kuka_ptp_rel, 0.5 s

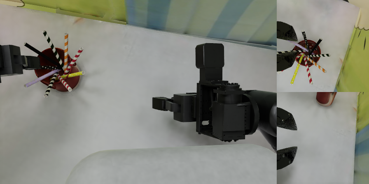R joints -19 -33 39 -123 -124 53 -78, 286 -5 136, 16 39 -91, 30 -89 -34, 41. L joints 49 72 41 -136 145 35 73, 287 333 198, 23 0 -97, 31 -95 8, 25. Camera 157 37 887, 18 4 -98, 22 -98 0

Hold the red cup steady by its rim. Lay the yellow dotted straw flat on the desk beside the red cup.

R: PTP_REL {A1 -7.11, A2 1.49, A3 6.70, A4 4.13, A5 -3.04, A6 -3.30, A7 2.04}
R: GRIP(33.1)
L: PTP_REL {A1 0.24, A2 4.24, A3 -1.19, A4 2.24, A5 4.00, A6 -3.55, A7 0.57}
L: GRIP(23.0)
